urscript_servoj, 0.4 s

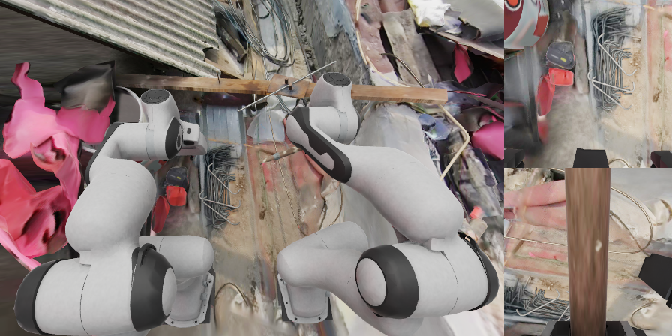R joints 22 -39 -22 -152 -8 115 124, 349 -206 451, -1 12 -99, -95 -31 -3, 20. L joints 0 -37 1 -158 1 120 45, 334 214 418, 0 1 -100, 0 -100 -1, 78. Camera -192 -11 1216, 51 -2 -86, -3 -100 1
servoj([0.3867, -0.6778, -0.3897, -2.6457, -0.1354, 2.0036, 2.1704]) # right
rq_move(188) # right
servoj([0.0015, -0.6508, 0.0118, -2.7534, 0.0185, 2.0976, 0.7841]) # left
rq_move(0) # left

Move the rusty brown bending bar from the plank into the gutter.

servoj([0.5533, -0.4481, -0.4322, -2.8585, -0.1493, 2.4567, 1.8910]) # right
rq_move(255) # right
